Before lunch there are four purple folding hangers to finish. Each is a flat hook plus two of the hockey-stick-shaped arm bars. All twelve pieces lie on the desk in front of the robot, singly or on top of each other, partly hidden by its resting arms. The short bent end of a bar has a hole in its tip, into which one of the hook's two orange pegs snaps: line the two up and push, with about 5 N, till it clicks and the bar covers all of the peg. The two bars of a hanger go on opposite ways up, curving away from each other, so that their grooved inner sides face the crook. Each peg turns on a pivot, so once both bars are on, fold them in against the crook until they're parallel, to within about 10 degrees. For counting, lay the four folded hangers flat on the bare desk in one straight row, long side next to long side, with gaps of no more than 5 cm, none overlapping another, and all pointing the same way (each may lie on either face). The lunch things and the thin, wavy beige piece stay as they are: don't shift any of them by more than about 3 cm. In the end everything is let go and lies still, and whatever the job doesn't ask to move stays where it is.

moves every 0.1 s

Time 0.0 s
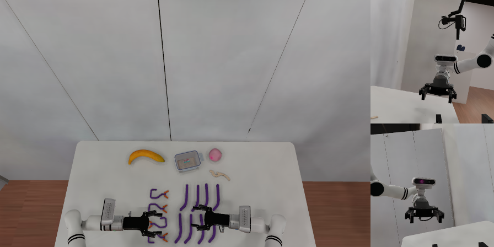C560 R508789304401506512513510599064e569759252 L477784295600509501502483401065e416759250

R503505500505499494486 L500505501495499505486
R506510500511498487486 L501511501489499510486
R511518500519493477476 L502522501481496519477
R514524500525489470484 L502529502474492527484
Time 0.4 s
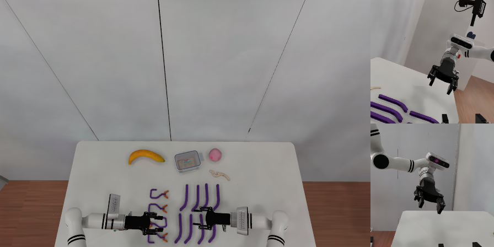C560 R511794304404528508505486599043e570759250 L478790296595530501513462408043e417760247

R518527502527485467488 L501532503474488530480e497503487
R519528501526481467500 L501532503474486530487e495500496
R520527502524477468500e516490511 L498532504476483530492
R519526502522474468500e515488516 L499532505479481531500
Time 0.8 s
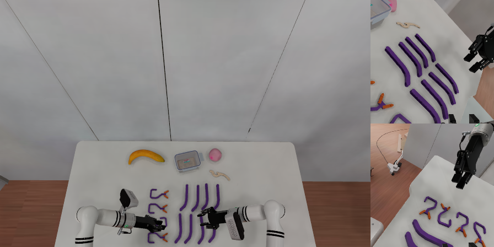C560 R518806303426567499462459583035e573757253 L477804297573569501554443438026e418760246

R521525504519470469500 L502530505482479530500
R520524504516467470500 L502529504483477530500e513495523
R520524504512465472500 L502529504486475530500e517493526
R520524503508463473500 L500528507490474531500
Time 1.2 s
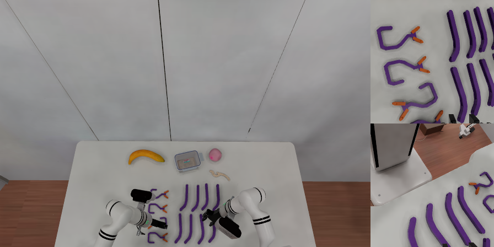C560 R526817303463592488414471542035e573751265 L477817298535594500592465481026e425759255

R519522504503464475500 L502526505493475528500
R517519504500465478500 L505523504496477526500
R510513503499474484500 L504517502498483519500e521485525
R505508502498483490500 L503509505501491512500
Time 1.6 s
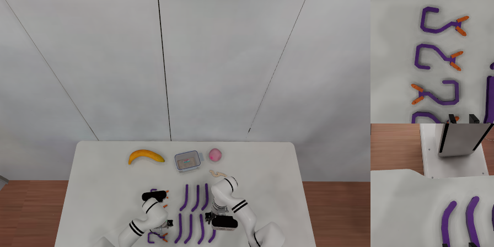C560 R533824304497598480400497500035e564744277 L478826299504600499599497513026e438755264

R502504501499492496500 L500504504501496506500
R499501502 L501501502
hold
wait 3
R500502500 L495501509503502500500
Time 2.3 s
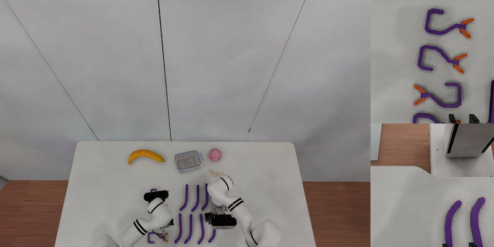C560 R533825305500598479400500496035e562744278 L478826300500600501599500514026e438754265

R501503499 L489502518506503500500
R504506498 L475505535513505500500
R506509498 L467507547518507501500e458498500
R506509498500499499500 L462508549519507502500e455495501
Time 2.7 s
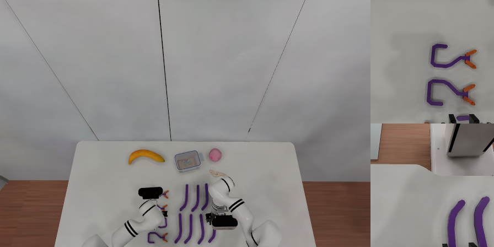C560 R534828304501598480400500496035e562744278 L469829315501598521600498504026e429754265

R506508498 L463507548518508502500
R504506498 L472505535513505501500
R504504498 L481503522508502501500
R502502499 L491502510504501501500e489494504
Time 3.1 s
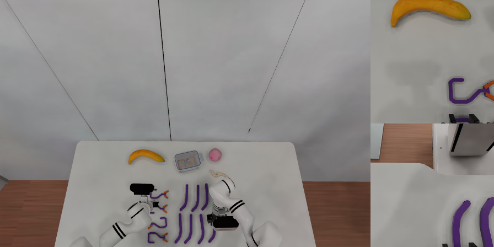C560 R536829304501598480400500495035e563745277 L460830328501593537600500497026e419753263

L496501503e492494506
L499499501
hold
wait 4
R500502498 L500502513
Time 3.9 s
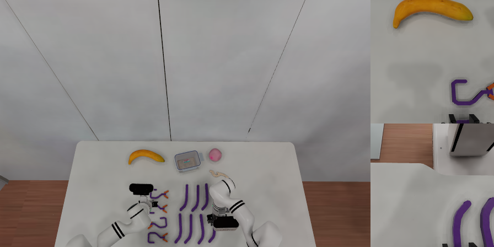C560 R536830304501598479400500495035e563745277 L459831329501593537600500497026e418752265

R500503496 L501504525
R499507493 L503509532
R499510491 L506516530
R499511493 L505514517
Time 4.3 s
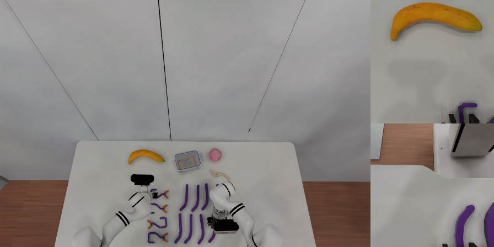C560 R536833301502598480400501495035e563747275 L458836340500593537600501497026e423749271

R499511497 L505510505e504496506
R499511499 L503507500500501499495e500496504
R499511499 L499504501500500500495
R498509499499500500490 L499503502500500500491
